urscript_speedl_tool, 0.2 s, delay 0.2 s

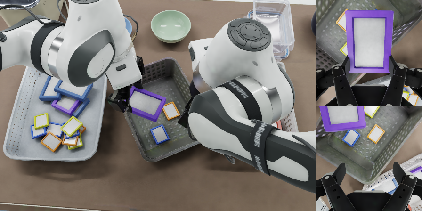R 80 709 385, -18 97 16, 51 -5 86, 87. L -70 719 416, 15 99 -5, -39 2 -92, 66. Camera 858, -1 88 48, 100 1 0

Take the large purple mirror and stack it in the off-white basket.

speedl(in_tool([0.029, -0.012, 0.004, 0.03, -0.02, -0.05]), a=5) # right
rq_move(1) # right
speedl(in_tool([0.028, -0.003, 0.005, 0.00, 0.00, 0.00]), a=5) # left
rq_move(109) # left
